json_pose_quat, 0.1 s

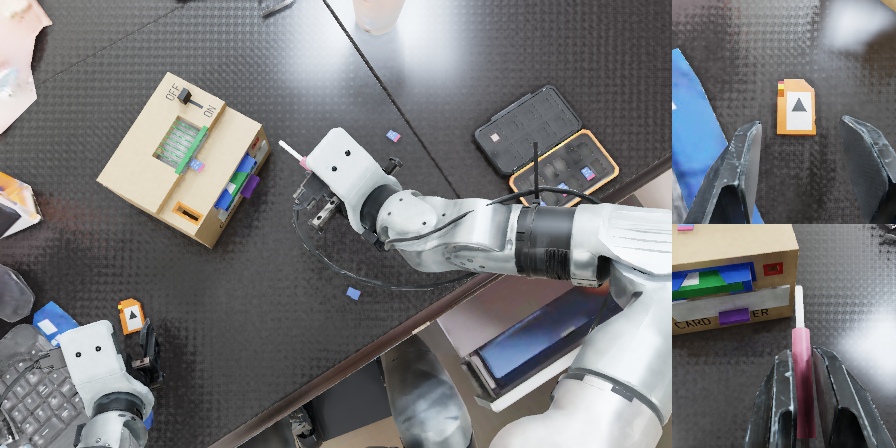R 332 -87 88, 72 39 -58, 49 -87 2, 10. L 240 181 31, 72 -5 -69, -7 -100 0, 42. Camera 142 -47 720, 19 -6 -98, -35 -94 -1
{"right": {"position": [0.332, -0.087, 0.088], "rotation": [0.109, -0.857, -0.230, -0.448], "gripper": 0.010}, "left": {"position": [0.240, 0.181, 0.031], "rotation": [0.015, 0.920, -0.029, 0.391], "gripper": 0.042}}

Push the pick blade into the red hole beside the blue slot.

{"right": {"position": [0.329, -0.084, 0.067], "rotation": [0.035, -0.885, -0.072, -0.459], "gripper": 0.000}, "left": {"position": [0.241, 0.181, 0.022], "rotation": [0.013, 0.919, -0.028, 0.393]}}
